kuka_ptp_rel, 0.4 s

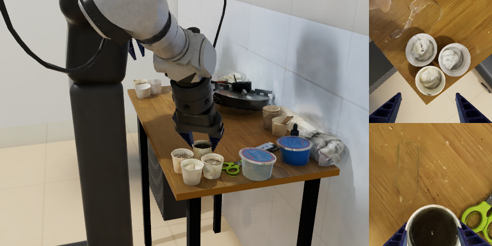R joints 14 -82 31 -136 -40 34 -90, 185 -233 52, 28 41 -87, 82 -58 -1, 52. L joints -33 131 -93 -135 -32 -6 -4, 138 401 147, 26 -22 -94, -64 -77 0, 62. Camera -120 -1130 512, 25 89 -39, 96 -28 0

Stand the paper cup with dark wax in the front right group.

R: PTP_REL {A1 -0.24, A2 1.28, A3 1.07, A4 1.36, A5 0.95, A6 -0.61, A7 -1.00}
R: GRIP(68.5)
L: GRIP(61.4)
